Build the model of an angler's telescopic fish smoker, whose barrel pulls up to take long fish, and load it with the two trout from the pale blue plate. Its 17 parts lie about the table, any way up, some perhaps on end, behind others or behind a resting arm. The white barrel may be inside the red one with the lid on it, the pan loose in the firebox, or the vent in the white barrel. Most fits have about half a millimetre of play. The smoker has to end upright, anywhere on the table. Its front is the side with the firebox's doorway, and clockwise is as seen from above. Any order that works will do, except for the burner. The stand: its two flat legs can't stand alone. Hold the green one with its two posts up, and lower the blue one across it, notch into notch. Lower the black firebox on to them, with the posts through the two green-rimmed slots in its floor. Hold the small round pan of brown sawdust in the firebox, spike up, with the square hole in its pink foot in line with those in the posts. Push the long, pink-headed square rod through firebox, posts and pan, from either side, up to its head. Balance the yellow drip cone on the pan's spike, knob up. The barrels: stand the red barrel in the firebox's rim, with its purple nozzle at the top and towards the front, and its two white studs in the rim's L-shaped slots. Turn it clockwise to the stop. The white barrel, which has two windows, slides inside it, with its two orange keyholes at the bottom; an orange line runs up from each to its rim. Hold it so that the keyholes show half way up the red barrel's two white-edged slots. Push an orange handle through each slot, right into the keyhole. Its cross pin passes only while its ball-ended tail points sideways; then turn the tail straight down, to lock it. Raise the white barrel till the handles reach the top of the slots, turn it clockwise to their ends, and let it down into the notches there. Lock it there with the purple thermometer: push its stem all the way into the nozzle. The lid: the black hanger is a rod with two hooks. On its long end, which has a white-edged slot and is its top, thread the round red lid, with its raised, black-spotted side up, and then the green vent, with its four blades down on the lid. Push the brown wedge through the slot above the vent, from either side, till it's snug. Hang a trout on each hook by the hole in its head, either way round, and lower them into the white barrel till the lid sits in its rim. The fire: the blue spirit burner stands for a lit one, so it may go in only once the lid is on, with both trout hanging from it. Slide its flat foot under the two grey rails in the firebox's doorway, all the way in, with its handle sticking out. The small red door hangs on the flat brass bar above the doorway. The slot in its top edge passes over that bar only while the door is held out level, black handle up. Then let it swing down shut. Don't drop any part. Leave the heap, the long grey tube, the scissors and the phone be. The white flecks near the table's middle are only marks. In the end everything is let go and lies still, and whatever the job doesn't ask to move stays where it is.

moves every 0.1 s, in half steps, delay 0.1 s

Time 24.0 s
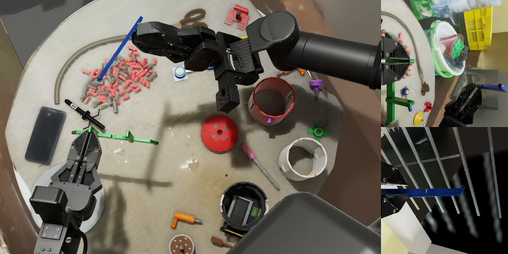C578 R475669329413451494546415525016e594662304 L452693288512534593599500487007e418630158

R469516500524480479490
R472520493523480476490
R478522491523482476490
R483526485522484473490
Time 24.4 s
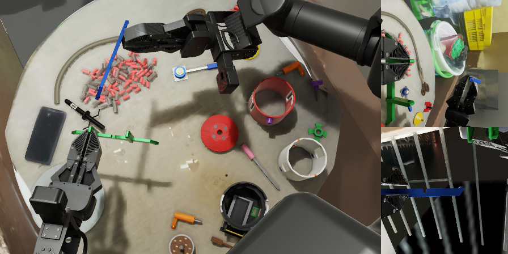C578 R469675327408472473525404513016e587656311 L452693288512534593599500487007e418630158

R486530479521486472490
R493534474519486471490
R496538467517488470490
R498536454511492479490
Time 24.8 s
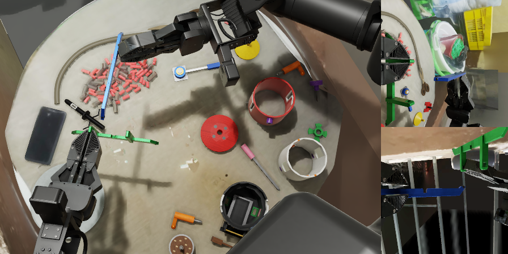C578 R467682322407494463505400503016e587653313 L452693288512534593599500487007e418630158

R497534443506496487490
R496540433501498494490
R497536434
R500526451e513508493
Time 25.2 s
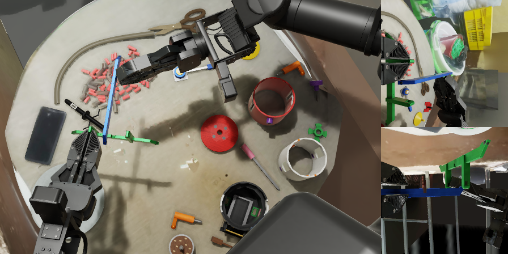C578 R465688311408500462500400500016e591654312 L452693288512534593599500487007e418630158

R501524458e509504496
R498520463
R499520462
R500518469
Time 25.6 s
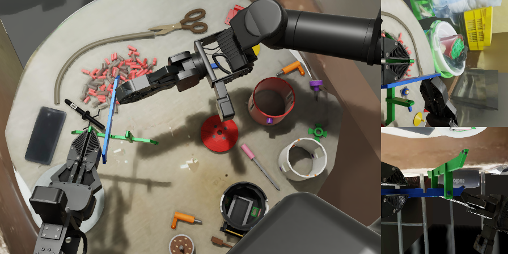C578 R465692304407500462500400500016e592655310 L452693288512535593599500487007e418630158

R500514473
R500510478
R501510480
R500510482
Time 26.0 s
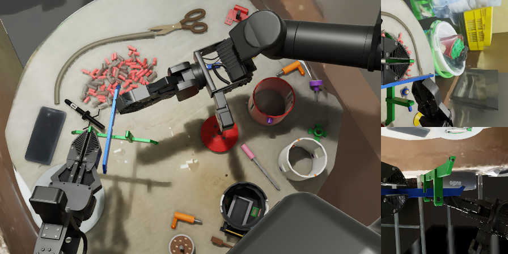C578 R465694300408500462500400500016e593657309 L452693288512535593599500487007e418630158

R499510484
R499508484
R499508484
R500506487
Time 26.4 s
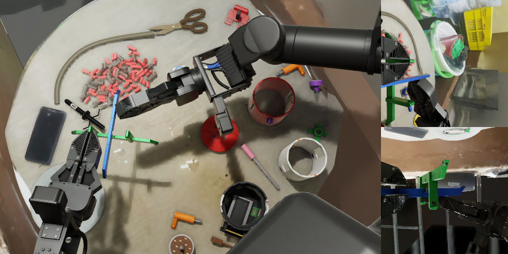C578 R464696298408500462500400500016e593658308 L452693288512535593599500487007e418630158

R500504491
R501502494
R500502496
R500502496
R502502496
R502502496
R502502496
R502502496
R502502496
hold
